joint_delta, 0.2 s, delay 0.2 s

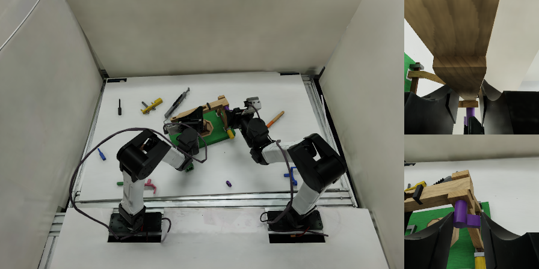R joints 31 97 37 61 11 15, 412 -82 177, 94 34 1, 33 -91 -24, 35. L joints -42 114 42 72 -43 -91, 422 54 167, 100 3 2, -2 2 100, 24. Camera -191 23 964, 53 2 -85, -1 -100 -3

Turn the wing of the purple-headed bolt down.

R499500495507500504465 L500500500500502502476
